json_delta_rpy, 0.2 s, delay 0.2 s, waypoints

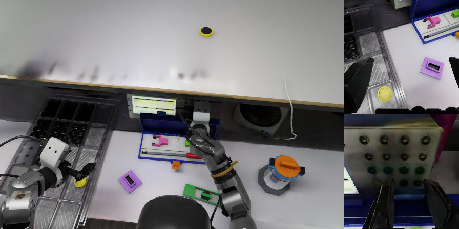R 464 -39 145, 90 1 -43, 1 -100 -1, 32. L 232 283 209, 75 -30 -59, -35 -94 3, 82. Camera -23 10 820, 57 5 -82, 10 -99 1

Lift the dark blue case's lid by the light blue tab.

{"right": {"position": {"x": 9.0, "y": -0.9, "z": -10.1}, "rotation": {"roll": -1.0, "pitch": 3.0, "yaw": 0.5}, "grip": 0.36}, "left": {"position": {"x": 0.0, "y": 0.0, "z": 0.1}}}
